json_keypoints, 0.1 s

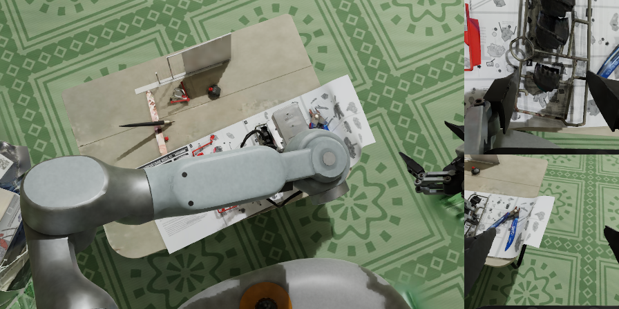R 302 -327 198, 78 23 -59, 28 -96 0, 92. L 361 -114 32, 20 2 -98, 11 -99 0, 61. Camera 174 47 1138, 20 -6 -98, -29 -96 0
{"right": {"points": [208.9, -354.5, 268.6, 286.4, -273.5, 198.0, 317.7, -381.3, 197.9]}, "left": {"points": [336.7, -115.9, 149.0, 365.5, -153.8, 31.6, 356.9, -73.3, 31.4]}}

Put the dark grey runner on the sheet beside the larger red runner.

{"left": {"points": [337.7, -117.3, 136.5, 365.9, -147.2, 19.1, 359.0, -82.3, 19.1]}}
